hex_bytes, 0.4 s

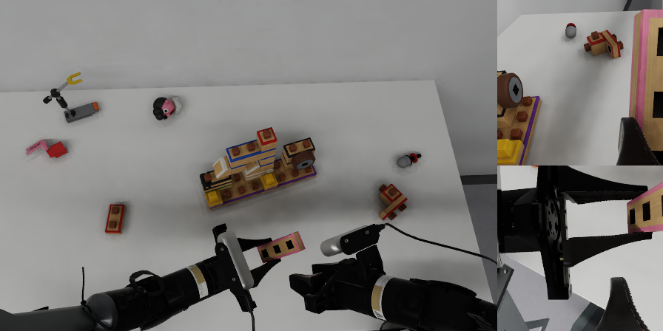R 96 647 115, -62 72 31, 77 49 40, 44. L 38 700 165, 84 34 43, 37 23 -90, 31. Camera 853, 0 90 43, 100 -1 0

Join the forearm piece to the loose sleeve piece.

80080080080080080091B84D8CD7AE78F8A1874CE8
